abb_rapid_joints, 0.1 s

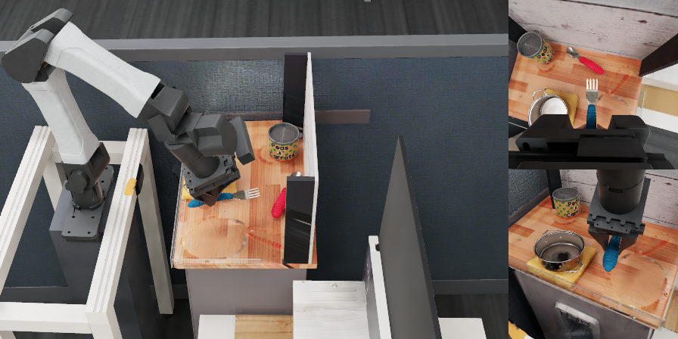R joints -15 77 49 -40 -17 -25, 257 -37 70, 41 19 -89, 24 -97 -9, 20. Camera 391 -950 1093, -3 70 -72, 100 4 -1
MoveAbsJ [-15.4,77.4,48.6,-39.7,-17.1,-25.0], vmax, fine, tool0;
g_MoveTo 20.1;

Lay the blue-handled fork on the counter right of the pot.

MoveAbsJ [-16.1,80.6,44.5,-35.6,-17.3,-26.9], vmax, fine, tool0;
g_MoveTo 15.5;
